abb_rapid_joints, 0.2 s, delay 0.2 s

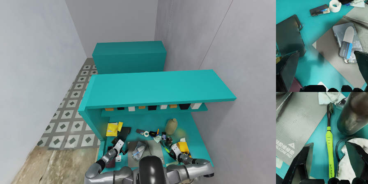R joints -37 -99 99 -18 68 -22 -1, 184 -227 82, 55 37 -75, 56 -83 0, 48. L joints -63 111 -94 -33 -74 -2 -11, 231 167 152, 52 -52 -68, -70 -71 1, 81. Camera -60 63 1131, 67 -4 -74, -6 -100 -1
T_ROB_R: MoveAbsJ [-37.4,-98.5,98.5,-18.5,67.9,-22.1,-0.8], vmax, fine, tool0;
T_ROB_R: g_MoveTo 47.5;
T_ROB_L: MoveAbsJ [-62.5,111.4,-93.7,-33.1,-73.7,-1.9,-10.6], vmax, fine, tool0;
T_ROB_L: g_MoveTo 80.5;

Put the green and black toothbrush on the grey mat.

T_ROB_R: MoveAbsJ [-36.7,-98.9,99.6,-18.5,67.9,-21.9,-1.2], vmax, fine, tool0;
T_ROB_R: g_MoveTo 47.7;
T_ROB_L: g_MoveTo 81.4;
